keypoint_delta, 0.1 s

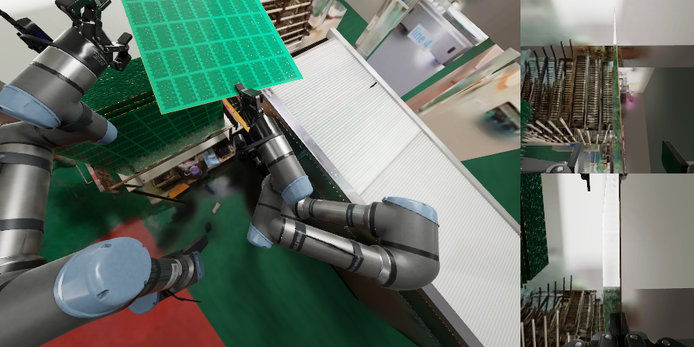R -1 323 312, -49 -5 87, 2 -100 -5, 4. L -322 325 482, 31 0 95, -1 -100 0, 70. Camera 674, 16 96 25, 99 -16 0

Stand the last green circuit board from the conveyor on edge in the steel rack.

R500501500500495499500504500 L503499502500532500499469500
